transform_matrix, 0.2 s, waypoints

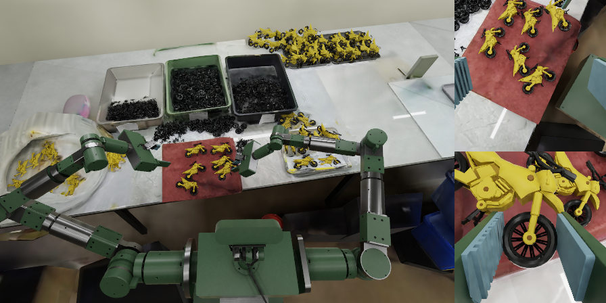R 467 8 84, 12 55 -82, 97 -23 -1, 37. L 389 299 324, 32 -49 -81, -84 -54 -1, 86. Camera -110 46 1136, 53 0 -85, -2 -100 -1
right matrix: 0.194 0.974 0.120 0.467 0.801 -0.227 0.553 0.008 0.566 -0.011 -0.824 0.084; gripper: 0.037
left matrix: 0.432 -0.844 0.316 0.389 -0.688 -0.536 -0.489 0.299 0.582 -0.006 -0.813 0.324; gripper: 0.086

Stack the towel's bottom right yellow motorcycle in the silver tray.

right matrix: 0.270 0.945 0.187 0.472 0.777 -0.328 0.538 -0.028 0.569 0.000 -0.822 0.129; gripper: 0.000
left matrix: 0.432 -0.846 0.312 0.389 -0.692 -0.533 -0.486 0.299 0.578 -0.006 -0.816 0.321
